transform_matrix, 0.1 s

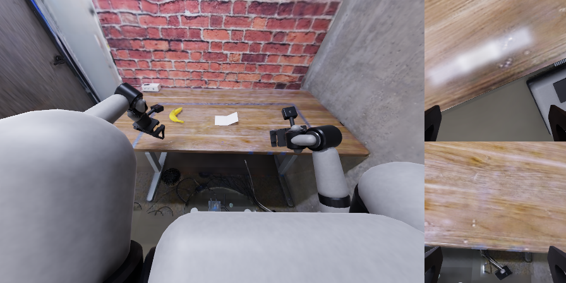R 501 -246 142, 75 -12 -66, 2 -98 20, 89. L 550 341 101, 23 -11 -97, -43 -90 0, 89. Base. Camera 66 58 549, 70 1 -72, 1 -100 0
right matrix: 0.667 0.019 0.745 0.501 0.160 -0.980 -0.119 -0.246 0.728 0.199 -0.656 0.142; gripper: 0.089
left matrix: 0.872 -0.430 0.233 0.550 -0.416 -0.903 -0.109 0.341 0.257 -0.002 -0.966 0.101; gripper: 0.089
base: 0.000 0.000 0.000

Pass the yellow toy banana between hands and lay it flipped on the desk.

right matrix: 0.667 0.020 0.744 0.501 0.162 -0.980 -0.118 -0.246 0.727 0.199 -0.657 0.142
left matrix: 0.873 -0.430 0.232 0.550 -0.416 -0.903 -0.110 0.341 0.256 0.000 -0.967 0.101
base: 0.010 0.000 0.000
